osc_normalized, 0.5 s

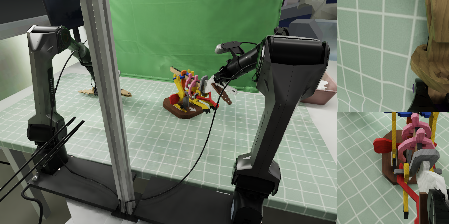R 358 -167 214, 45 60 -66, 81 -59 0, 8. L 439 368 41, 44 3 -90, -90 -7 -44, 22. Camera -390 -207 531, 81 25 -54, 29 -96 0

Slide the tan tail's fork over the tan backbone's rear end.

[0.000, 0.000, 0.000, 0.000, 0.000, 0.000, 0.91, 0.382, 0.021, 0.195, 0.235, -0.396, -0.147, 1.00]
